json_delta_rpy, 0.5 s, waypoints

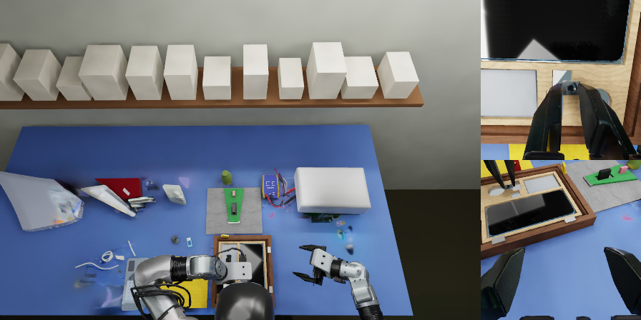R 226 -156 94, 26 82 -50, 95 -31 -1, 75. L 175 52 44, -2 -33 -95, -100 -6 4, 14. Camera 49 15 1095, 46 2 -89, 4 -100 -1

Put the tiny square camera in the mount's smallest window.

{"right": {"position": {"x": -0.1, "y": 0.1, "z": -0.1}, "rotation": {"roll": 0.0, "pitch": 0.1, "yaw": 0.0}, "grip": 0.92}, "left": {"position": {"x": 5.4, "y": -1.7, "z": 0.1}, "rotation": {"roll": -0.9, "pitch": -1.1, "yaw": -0.5}, "grip": 0.00}}
